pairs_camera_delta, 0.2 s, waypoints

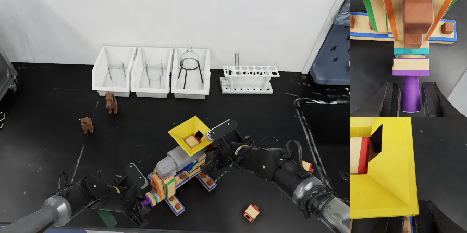R 106 97 706, -40 2 92, 81 -47 36, 8. L -93 252 724, 49 39 78, 59 51 -63, 19. Camera 766, 0 -65 -76

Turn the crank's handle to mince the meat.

R: position x=+1 y=+0 z=+0 rotation rx=-0.1 ry=+0.3 rz=+0.6 grip=-8 | L: position x=+0 y=+0 z=+0 rotation rx=-0.4 ry=+0.1 rz=+0.4 grip=-6
